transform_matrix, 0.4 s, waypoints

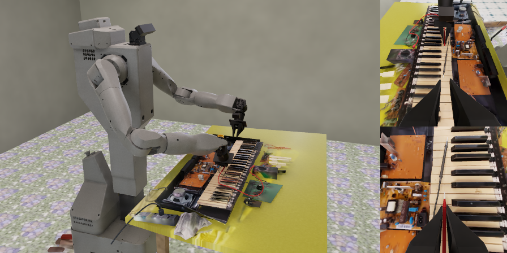R 592 12 57, 3 58 -81, 100 -4 1, 7. L 601 222 157, -3 -74 -67, -100 4 0, 18. Camera 942 -1718 927, -29 89 -34, 95 31 0
right matrix: 0.028 0.999 0.032 0.592 0.812 -0.041 0.582 0.012 0.582 0.009 -0.813 0.057; gripper: 0.007
left matrix: -0.028 -0.999 -0.027 0.601 -0.669 0.039 -0.743 0.222 0.743 -0.003 -0.669 0.157; gripper: 0.018

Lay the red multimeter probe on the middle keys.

right matrix: 0.025 0.999 0.030 0.592 0.811 -0.038 0.583 0.014 0.584 0.010 -0.812 0.058; gripper: 0.002
left matrix: -0.028 -0.999 -0.026 0.601 -0.669 0.038 -0.742 0.222 0.743 -0.003 -0.670 0.157
